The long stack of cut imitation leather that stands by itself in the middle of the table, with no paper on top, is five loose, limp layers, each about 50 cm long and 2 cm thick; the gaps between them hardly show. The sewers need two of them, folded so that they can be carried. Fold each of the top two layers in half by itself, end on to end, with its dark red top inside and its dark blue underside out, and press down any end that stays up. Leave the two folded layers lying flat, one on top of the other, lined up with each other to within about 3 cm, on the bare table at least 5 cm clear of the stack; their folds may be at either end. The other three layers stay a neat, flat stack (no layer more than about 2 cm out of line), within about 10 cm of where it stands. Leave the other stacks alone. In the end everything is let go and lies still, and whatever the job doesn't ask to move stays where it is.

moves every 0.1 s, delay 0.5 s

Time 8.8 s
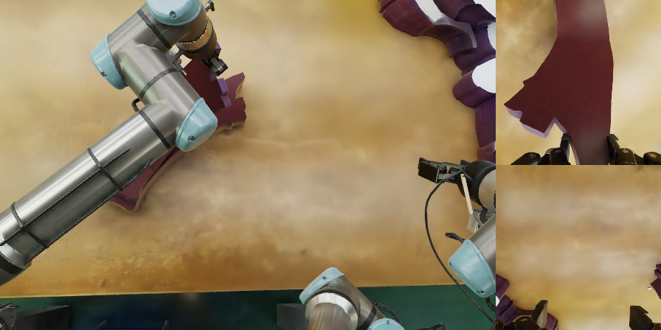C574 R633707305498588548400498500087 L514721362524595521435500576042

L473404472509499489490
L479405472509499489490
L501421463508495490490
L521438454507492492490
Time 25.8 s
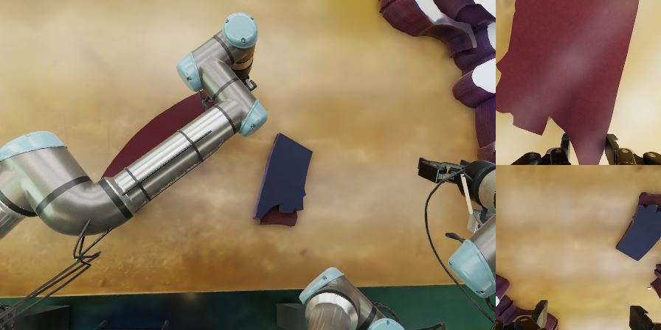C574 R633707305498588548400498500087 L537791381508599507435500576041

L498487499
L496475497501499498490
L495462496502499497490
L489446491503499496490
L483435486504500495490
L476423480504500495490
L470415475505500494490
L465410471505500494490
L463407469505500494490
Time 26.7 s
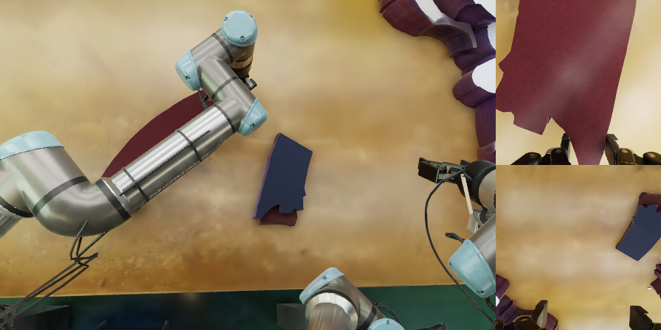C574 R633707305498588548400498500087 L536786380509599508434500575041

L462406467506500494490
L462404467506500493490
L461404467506500493490
L461404467506500492490
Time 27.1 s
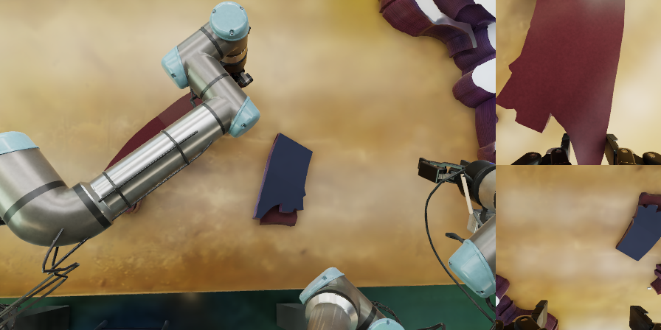C574 R633707305498588548400498500087 L531769376513598511434500575041

L461403468507500492490
L462403468507500491490
L463403468508500491490
L463402468509500490490
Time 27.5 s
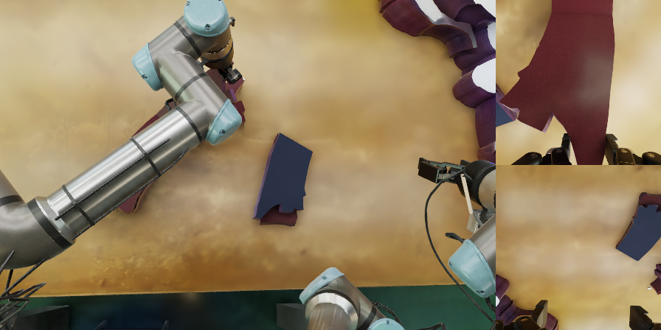C574 R633707305498588548400498500087 L523747369518597516434500575040

L464402469509500490490
L464402470509500490490
L466402471509500489490
L468403473509500489490
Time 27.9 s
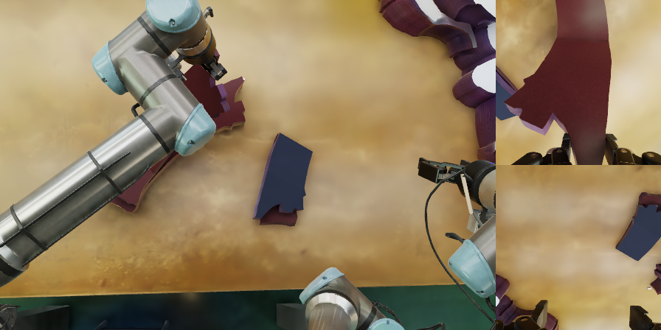C574 R633707305498588548400498500087 L514724361524595521434500575039

L477405471509499489490
L486407469510497489490
L511427461508493491490
L533448453506490493490
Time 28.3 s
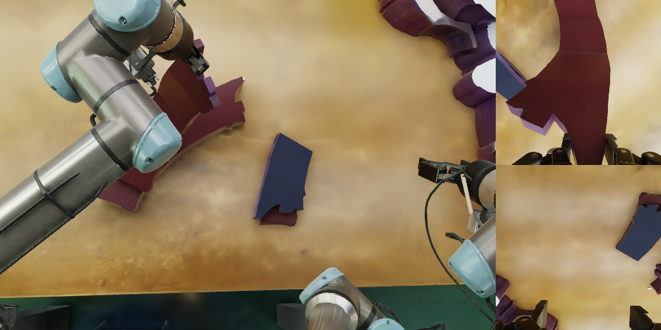C574 R633707305498588548400498500087 L505701354532591527434500575039

L552469448504487495490
L565485444502486496490
L571494443501485497490
L574500443501485497490
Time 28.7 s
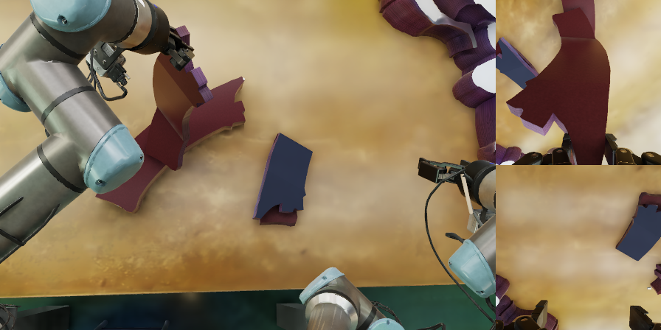C574 R633707305498588548400498500087 L500679347539585534434500575039

L573505445500486498490
L572507446500487498490
L570508448500488499490
L568510449500489499490
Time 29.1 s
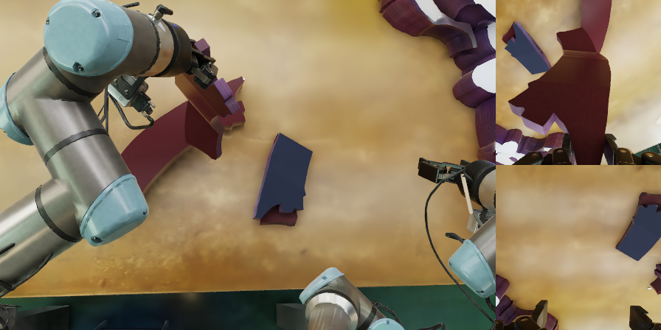C574 R633707305498588548400498500087 L511670335539582541427501568038

L566511450501490499490
L566511451501491499490
L562511454501491499490
L559510456500492499490
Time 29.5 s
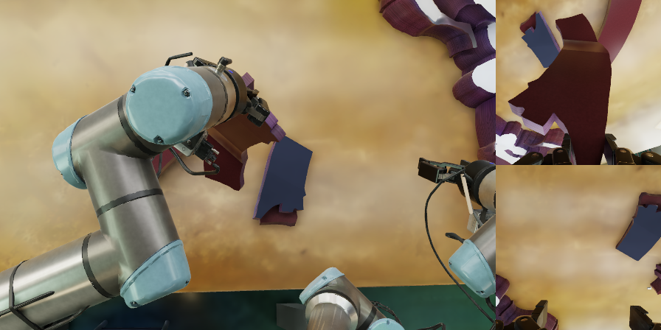C574 R633707305498588548400498500087 L529671322535582546419502559038

L549509464500493499490
L539507471500495499490
L526504480500496499490
L515502488
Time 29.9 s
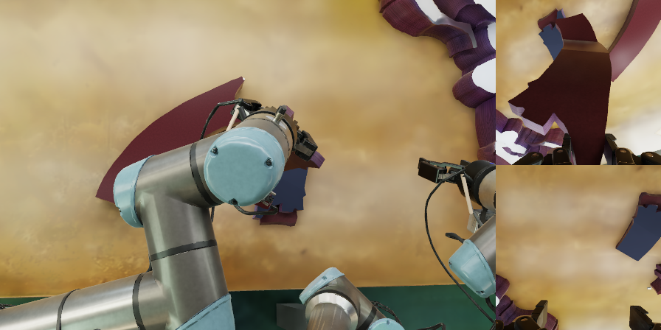C574 R633707305498588548400498500087 L545673310531581549414502552038

L508501494
L504500497
L502499499
hold
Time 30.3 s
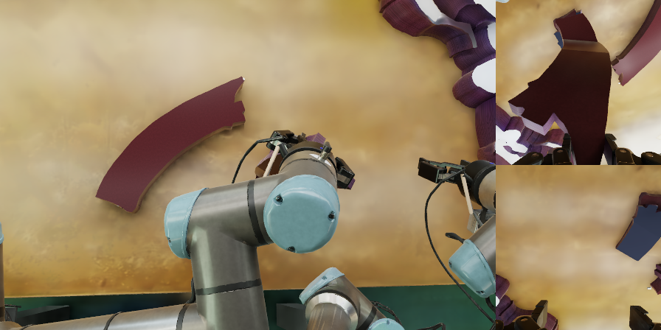C574 R633707305498588548400498500087 L558676301529581551411503546038

hold
hold
hold
hold
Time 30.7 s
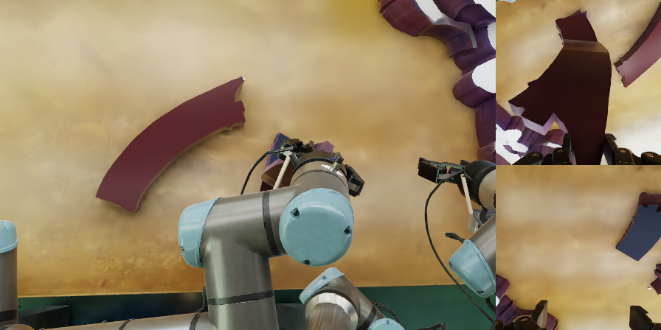C574 R633707305498588548400498500087 L560676299528581551411503545038

hold
hold
L499507500
L499513500
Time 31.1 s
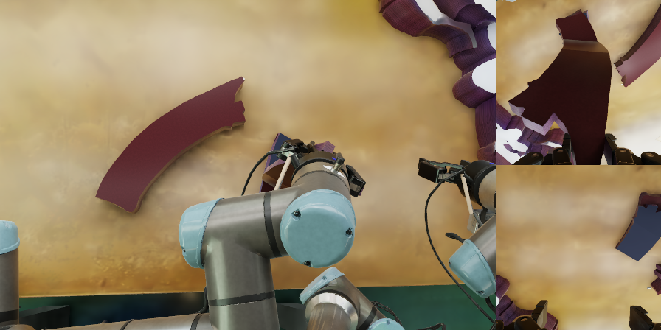C574 R633707305498588548400498500087 L561676299529581551411503545038

L498525501499499498490
L498534502499498497490
L503540512499498497490
L509544523499498497490
L518543539500499498490
L525542552502499498490
L532546562504500498490
L535548568505500497490
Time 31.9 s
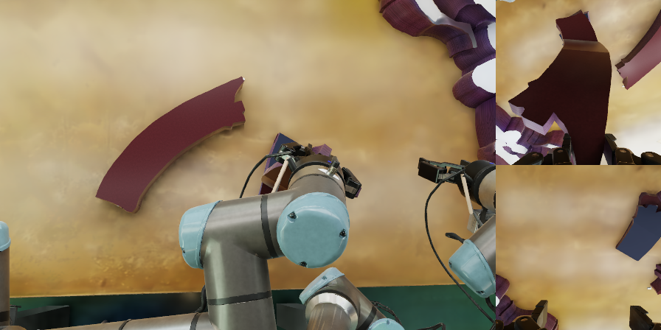C574 R633707305498588548400498500087 L561682299529581551410504544038

L536553570508500496490
L536559570510500495490
L534567564513500493490
L531575559516500492490
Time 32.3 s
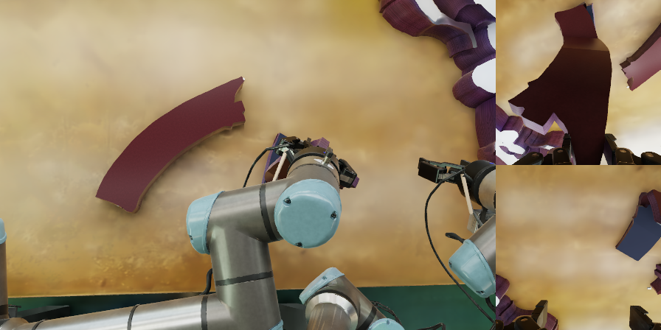C574 R633707305498588548400498500087 L564691307530580552410506543038

L526580550518500491490
L521584542520500490490
L514586531522500490490
L509585523523500489490
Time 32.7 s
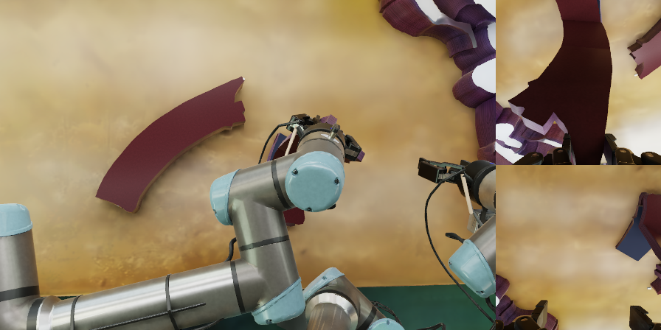C574 R633707305498588548400498500087 L573704323533576556410506544038

L502582512522500490490
L498579501520501491490
L489571485515502494490
L482563471511503496490
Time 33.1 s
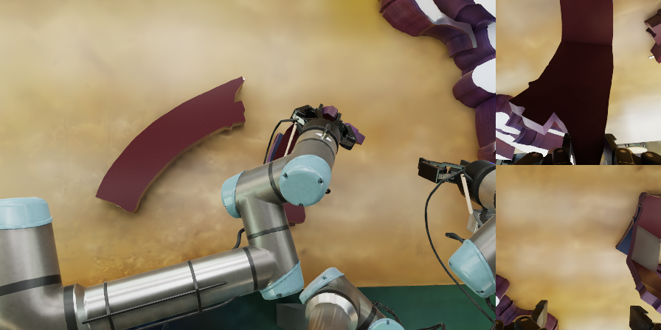C574 R633707305498588548400498500087 L581722335538564566411506545038

L474555457507503498490
L469549446504503500490
L464548440502503501490
L462543436
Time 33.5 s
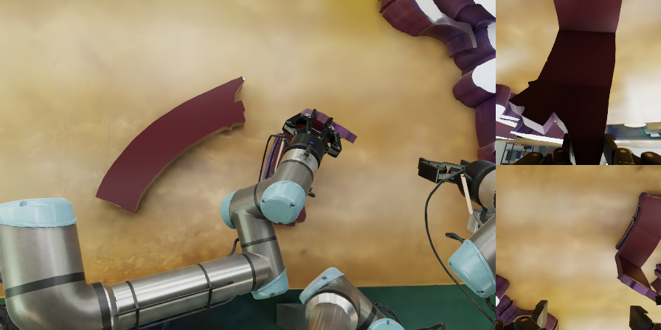C574 R633707305498588548400498500087 L582741339543548577412506546038

L463546436
L463549438501502501490
L467551444
L470553449
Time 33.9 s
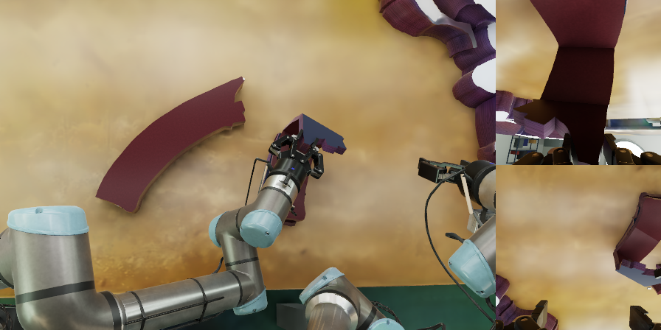C574 R633707305498588548400498500087 L577756330546541579413504549038

L474550458
L479549466500501501490
L484542475
L488536482500500502490
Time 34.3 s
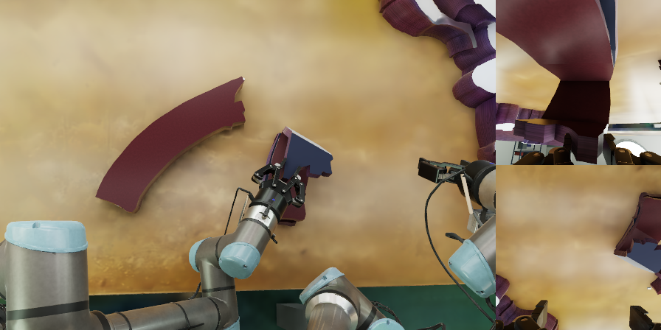C574 R633707305498588548400498500087 L569767315548541578414503551036

L492525488
L495516493
L497510496
L498506498
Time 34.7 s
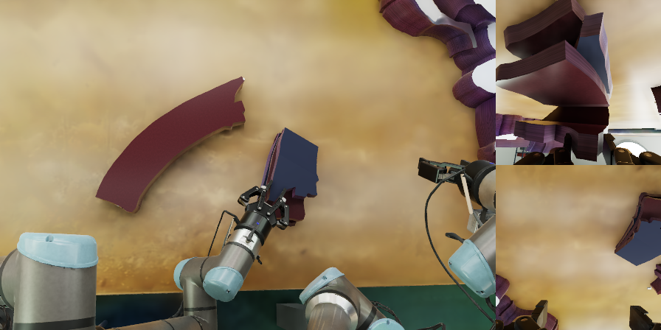C574 R633707305498588548400498500087 L563779304548540578414503552036

L499504499
hold
hold
hold
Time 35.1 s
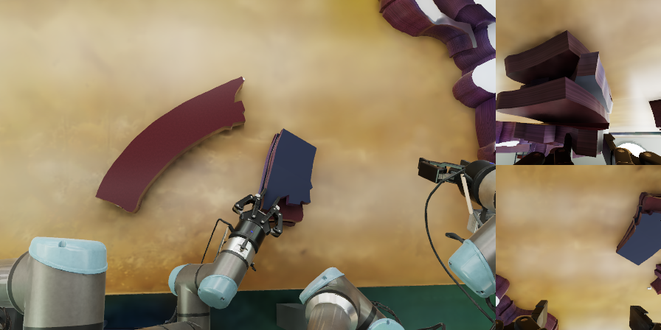C574 R633707305498588548400498500087 L561785301548541578414502551036

hold
hold
hold
hold
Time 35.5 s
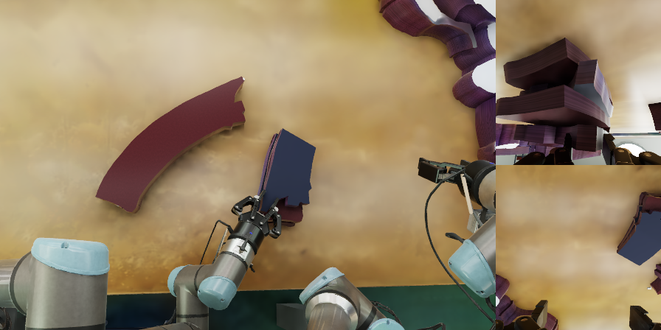C574 R633707305498588548400498500087 L560786300547541578414501551035

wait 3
L500499500500500499524
L500499500500500499524
L500499500500500499524
L500499500500500500524
L500500500500500500524
L500500500500500500508
L500501500
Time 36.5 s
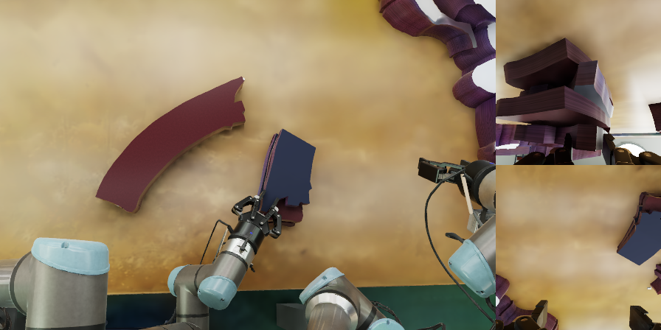C574 R633707305498588548400498500087 L561786300547541578414501552035

L500501500
hold
hold
L500501500
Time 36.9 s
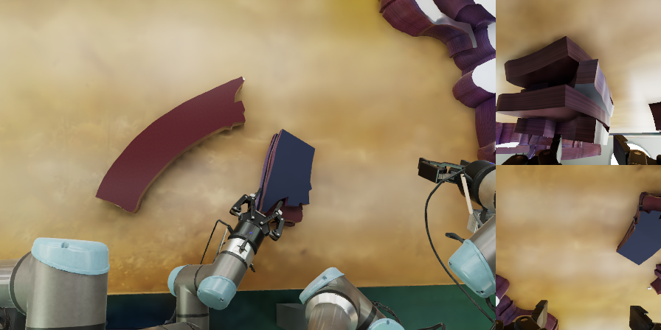C574 R633707305498588548400498500087 L561786300548541578414502552059

L500501500
L500501500
L499494498499500501500
L498486497498500502500
L495468494495500504500
L491451491492500505500
L478434492487499508500
L464423494484499510500
L450416498480498512500
L439412501479497513500
L432411503477497514500
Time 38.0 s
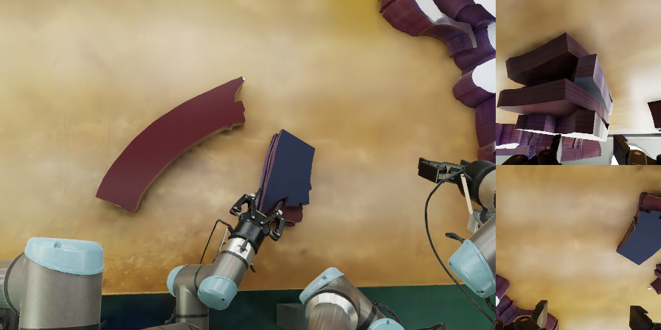C574 R633707305498588548400498500087 L560783300547543577414501551059

L428411504477496514500
L432417504479496513500
L436423503480497512500
L448438502484497510500
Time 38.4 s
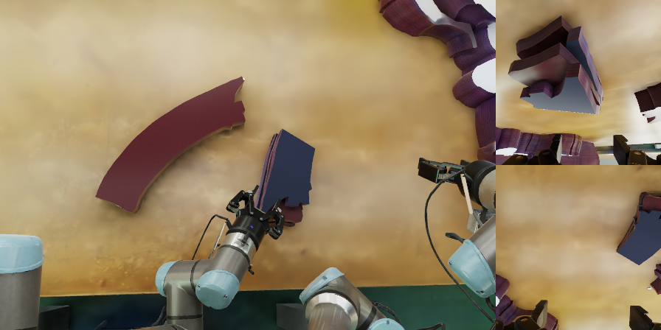C574 R633707305498588548400498500087 L554766298543556571414501551059

L458450501487498507500
L472466501492498505500
L483479500495499503500
L490488500
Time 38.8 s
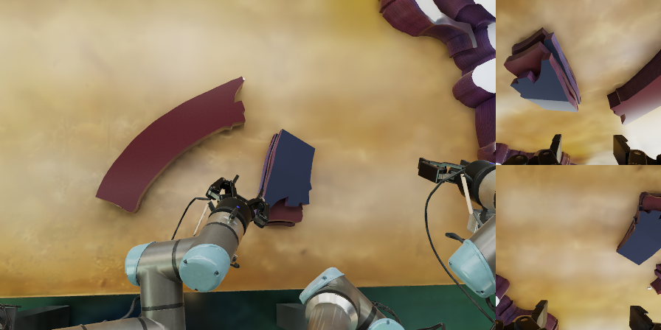C574 R633707305498588548400498500087 L538746299534572560412500548059

L495493500
L497496500
L498497500
L499498500
